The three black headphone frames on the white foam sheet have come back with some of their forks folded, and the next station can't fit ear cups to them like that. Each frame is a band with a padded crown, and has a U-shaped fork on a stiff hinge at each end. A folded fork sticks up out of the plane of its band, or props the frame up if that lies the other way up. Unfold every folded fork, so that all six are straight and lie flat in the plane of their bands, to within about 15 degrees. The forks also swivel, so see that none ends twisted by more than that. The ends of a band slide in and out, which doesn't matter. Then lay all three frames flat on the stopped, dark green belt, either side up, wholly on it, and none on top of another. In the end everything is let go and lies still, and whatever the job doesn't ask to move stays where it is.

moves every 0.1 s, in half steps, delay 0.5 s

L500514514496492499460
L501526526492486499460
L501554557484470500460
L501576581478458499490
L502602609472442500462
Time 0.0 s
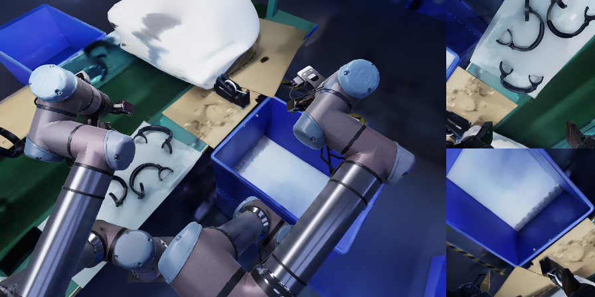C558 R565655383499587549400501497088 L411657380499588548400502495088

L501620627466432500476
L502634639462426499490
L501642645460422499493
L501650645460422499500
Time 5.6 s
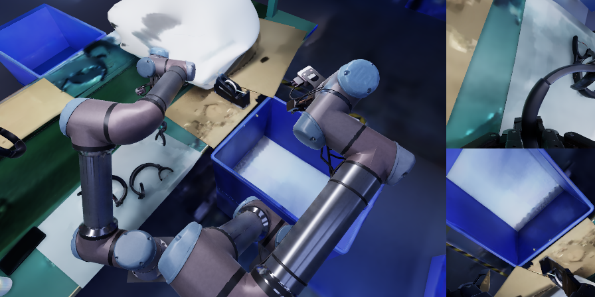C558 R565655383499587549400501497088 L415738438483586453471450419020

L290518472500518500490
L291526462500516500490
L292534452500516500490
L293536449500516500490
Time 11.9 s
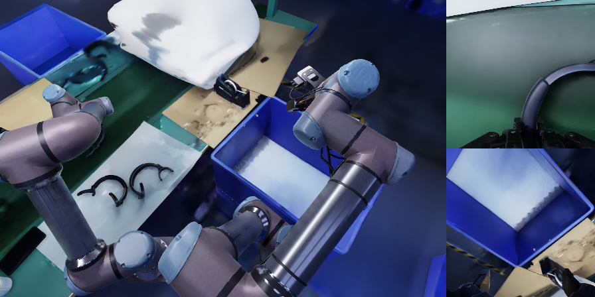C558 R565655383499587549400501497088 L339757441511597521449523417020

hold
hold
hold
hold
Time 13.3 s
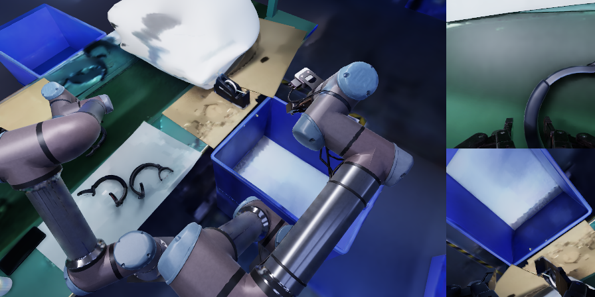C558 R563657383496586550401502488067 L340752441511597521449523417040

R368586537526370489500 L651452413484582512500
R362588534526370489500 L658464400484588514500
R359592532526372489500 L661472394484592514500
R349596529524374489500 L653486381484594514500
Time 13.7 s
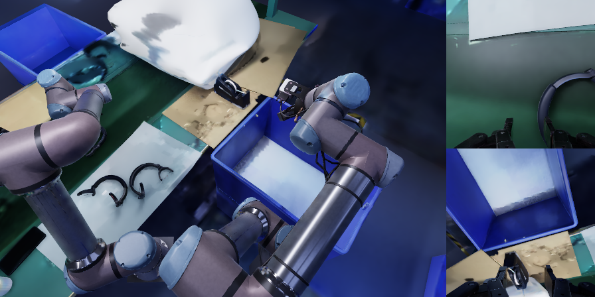C558 R551664388478583551414508449050 L345738441511598519444522420040

R342602524524376489500 L644498370482594514500
R334606519524378489500 L630514356482594514500
R330606516524380489500 L619526344482592516500
R328608516524380489500 L610534339484590514500
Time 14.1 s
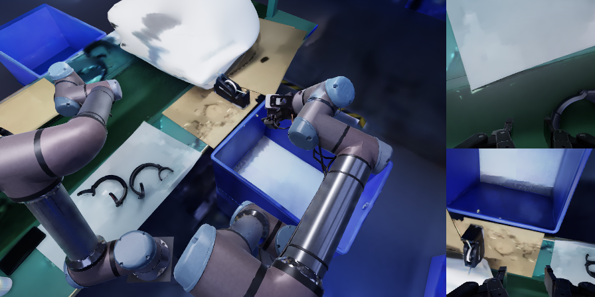C558 R535674392456580541453519414050 L363730432511599510421515441040

R329610514524380489500 L604538336484590514500
R331610514522382489500 L591538349486582512500
R333608514522382489500 L581536361486574512500
R347600514519392490500 L563528391489558509500
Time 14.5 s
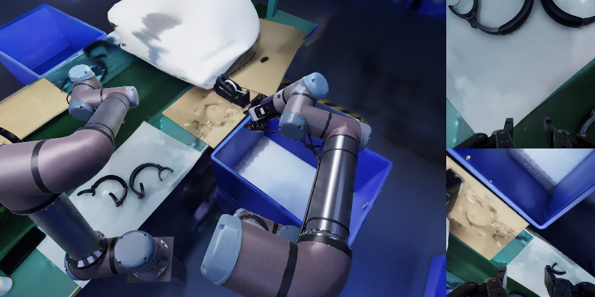C558 R516686396443579522503529404050 L381729417507600499403506475040

R361590512517402492500 L547522415491544507500
R390572510515424494500 L531514446495528505500
R414556507511442495500 L519510466497516504500
R445538505508462497500 L509506481498510502500
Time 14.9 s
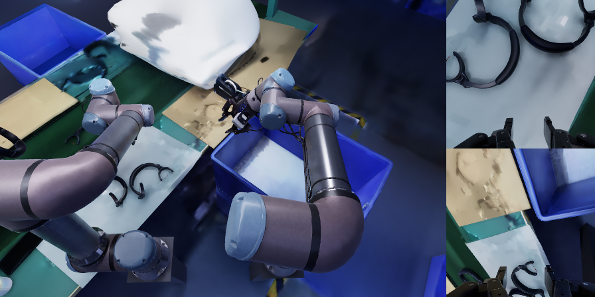C558 R496699398442581500550536421050 L394733398499600491401500512040

R467522504504478499500 L503504490
R484512502502488498500 L503502496
R492506501502494498500
R496502501
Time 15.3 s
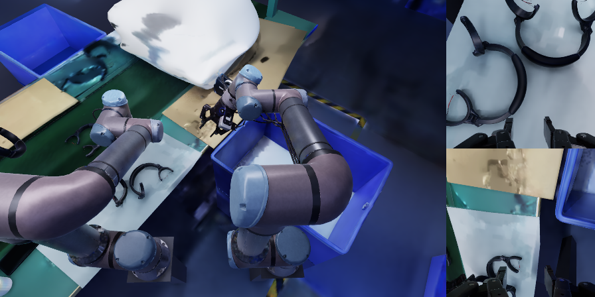C558 R480709399447584485576538448050 L400736388494599489405498531040

hold
hold
hold
hold
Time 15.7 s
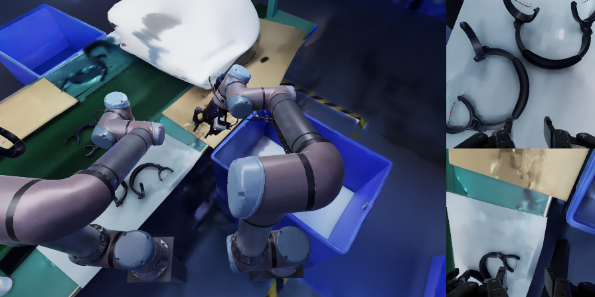C558 R474713400451585479584539461050 L401737386493599488406497535040

hold
hold
L493512489498498502500
L491524477
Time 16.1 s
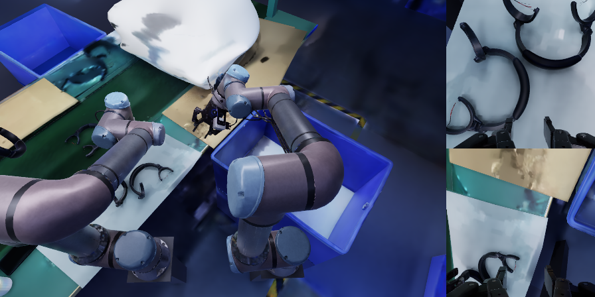C558 R473714400452585479584539463050 L401737386493599488406497535040

L482548455493498505500
L476568438491498507500
L476580438491498507500
L477584443491498505500
L480588455494500503500
L482588465
L487580474
L490570481
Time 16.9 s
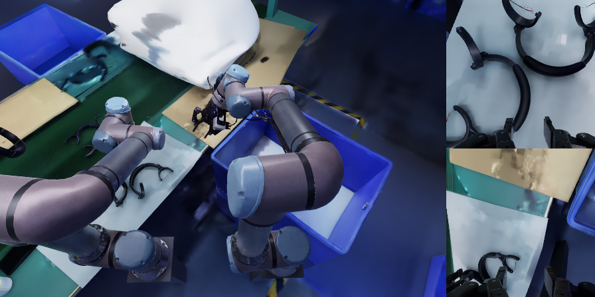C558 R473714400452585479584539463050 L400740382492599486406497535040

L493546489500500500460
L495526493500500500460
L496512497500500500460
L498504498
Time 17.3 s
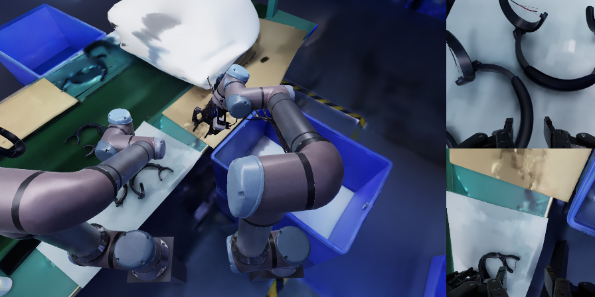C558 R473714400452585479584539462050 L397752375490598482406496534040

L498502500500500500470
L500500500500500500480
L500500500500500500480
R492502499 L500480500500500500480
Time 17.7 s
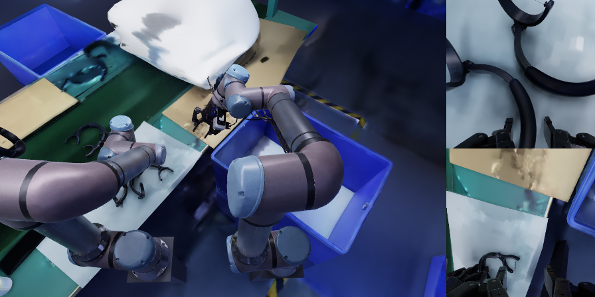C558 R473714400452585479584539462050 L396758374490598482406496535035

R484502498 L500460500
R468504498 L500424502502496500490
R454506496 L503390510504492499490
R436510496 L512390534513468496490
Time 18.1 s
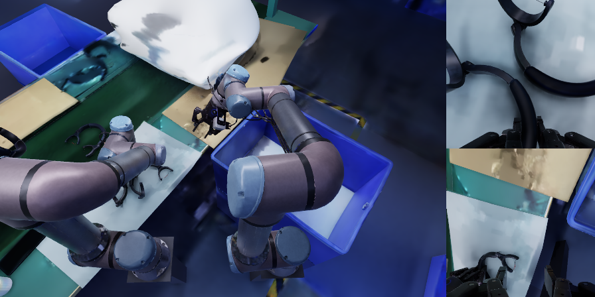C558 R473714400452585479584539462050 L396759374490598482406496535021

R422510496 L521398557521444491490
R406512494 L529422587532414484490
R392512494 L536444608541394481490
R386514493 L540458624545380478490
R382514493 L543468633548372476490
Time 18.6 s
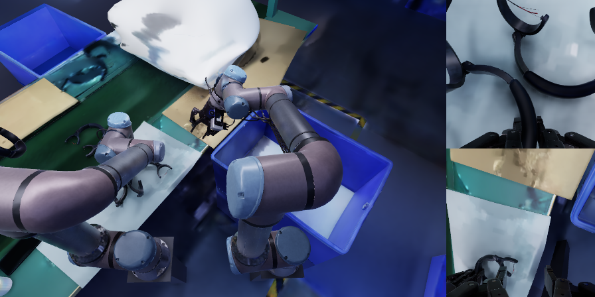C558 R471714399452585479584538462050 L396753373490598482406496534021

R390514492 L542474627546378476490
R398512493 L539478620543386477490
R412510492 L530484593535408482490
R424508494 L525488572526430485490
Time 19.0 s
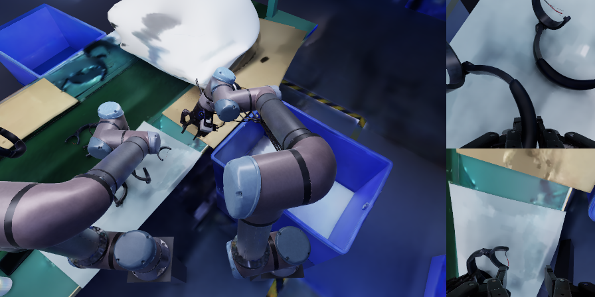C558 R462715398452585479584538462050 L399742381497599490400498509021

R442506496 L518492547517454490490
R456506498 L510494528511472493490
R470504500 L506496515504486497490
R482502500 L503498508502494498490
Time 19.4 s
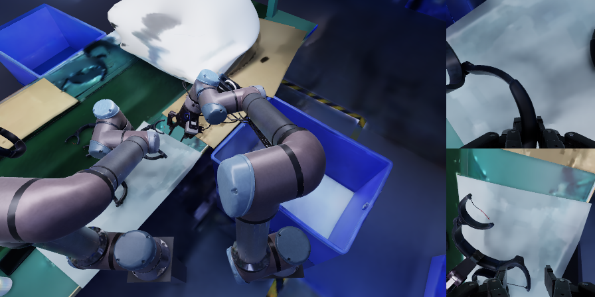C558 R447717397452585479584538462050 L404738398506599513412512454021

R490502501 L501500504
R494500501
R496500501 L502498502
hold
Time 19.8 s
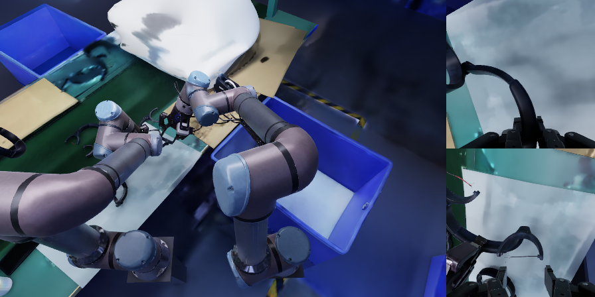C558 R440718397452585479584538462050 L406737404507597523425520437021

hold
hold
hold
hold
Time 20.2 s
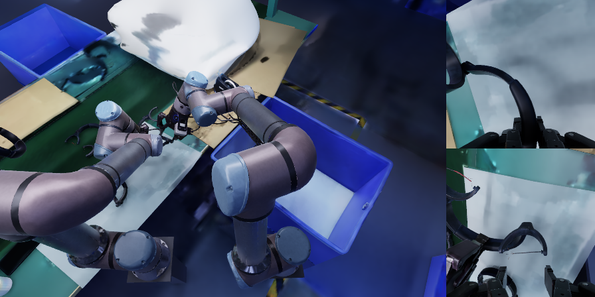C558 R438718396452585479584538462050 L406737405507597524427521435021

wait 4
R492514497
R485530494
R471552488
R462570483
R461570487
R465564491
R488538517497496494500
R509514541494494487500
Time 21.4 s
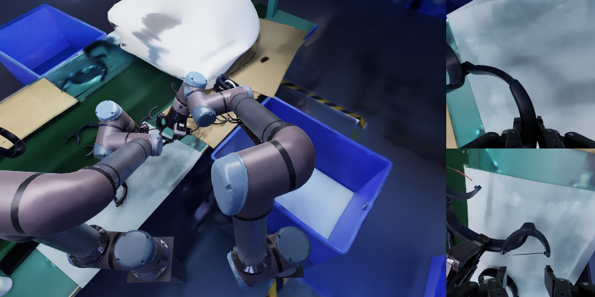C558 R436719397452585480584539463050 L406737405507597524427522435021

R526504564491490475500
R536500579490486466500
R535502571479484475500
R529504556470484486500
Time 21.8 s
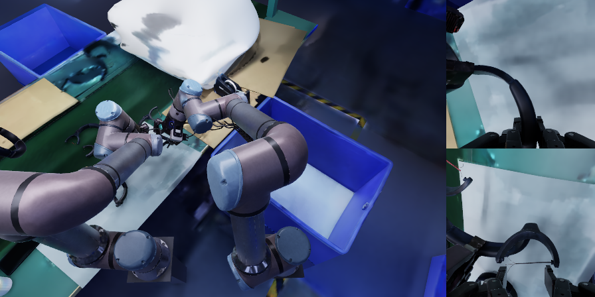C558 R432727395452585479584539463050 L406737405507597524427522435021

R521504541462484499500
R514504530455486508500
R509504523452486514500
R508504519450488516500
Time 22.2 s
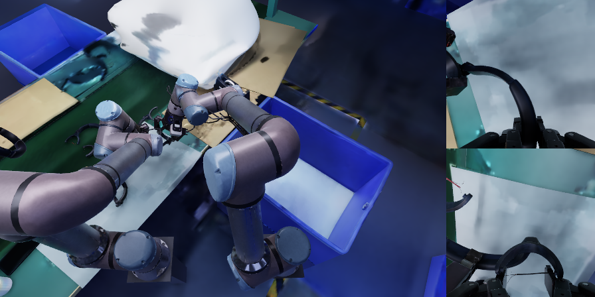C558 R433728400458588476588532464050 L406737405507597524427522435021

R506504517447488517500
R506504517447488519500
R506508517447488519500
R506512519447488519500
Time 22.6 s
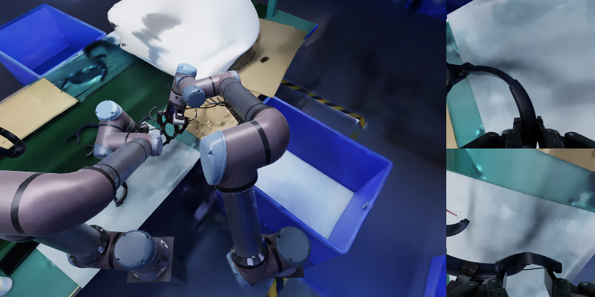C558 R436729407465586462592523467050 L406737405507597524427522435021

R504514517455490516500
R504516517462492513500
R502512512475494509500
R501510508485496506500
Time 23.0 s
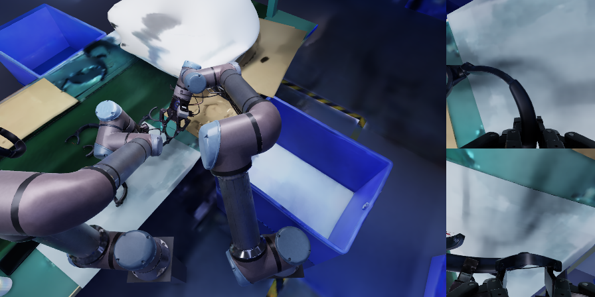C558 R437729409462571441592522467050 L406737405507597524427522435021

R501506504492498503500
R502504502
hold
hold
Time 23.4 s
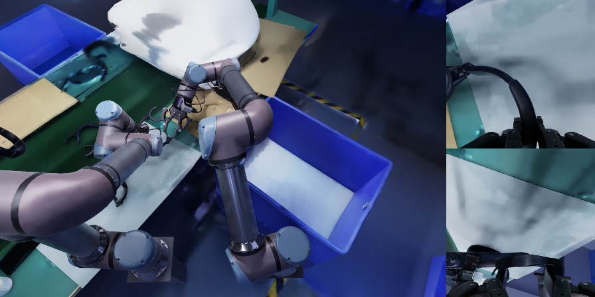C558 R438731412461556427592522467050 L406737405507597524427522435021

hold
hold
hold
hold
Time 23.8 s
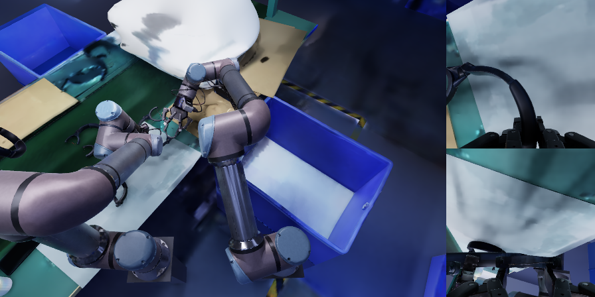C558 R438732412461551424592522467050 L406737405507597524427522435021

hold
R505484507
R511470511
R523442523 L488500515498494498490
R536418533 L474500527494488497490
R564402535506500497500 L449502554489474492490
R591392532513500496500 L427502577483464488490
R622394522521500491500 L402504604478452485490
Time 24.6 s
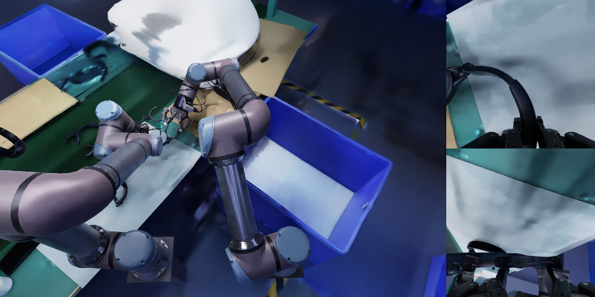C558 R438732413461551423592521467050 L406737405507597524427522435021

R646398513528500488500 L383504622474444480490
R659408505532500484500 L371508634470438480490
R667414500535500482500 L362514641471434478490
R656424498533500482500 L360522645469432478490
